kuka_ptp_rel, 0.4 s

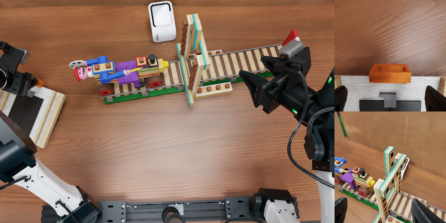R joints -5 53 64 -37 -41 -11, 288 -163 379, 76 57 -31, 58 -81 -9, 57. L joints 36 119 94 -50 21 53, 407 462 107, 42 -15 -90, -36 -93 -1, 72. Camera 22 33 910, 31 -2 -95, -3 -100 1

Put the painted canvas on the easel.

R: GRIP(57.9)
L: PTP_REL {A1 -1.00, A2 1.22, A3 -0.99, A4 2.74, A5 -0.32, A6 -1.02}
L: GRIP(72.9)
